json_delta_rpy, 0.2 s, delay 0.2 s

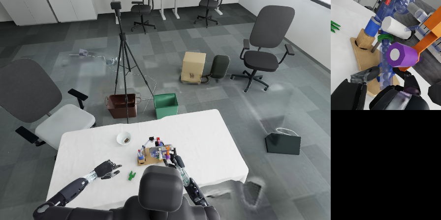R 392 -50 94, 54 82 -22, 75 -34 57, 24, tips 17 18 127, 21 72 146, 6 38 86, -11 34 83, -29 33 81. L 306 243 164, 46 -59 -67, 43 -51 74, 32, tips -35 8 128, -34 71 145, -11 34 84, 6 36 82, 22 39 80. Camera -67 -34 1186, 63 -3 -78, -5 -100 0

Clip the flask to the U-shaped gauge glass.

{"right": {"grip": 0.00}, "left": {"position": {"x": -9.0, "y": -6.2, "z": -18.0}, "rotation": {"roll": 11.2, "pitch": -4.0, "yaw": -10.2}, "grip": 0.40}}
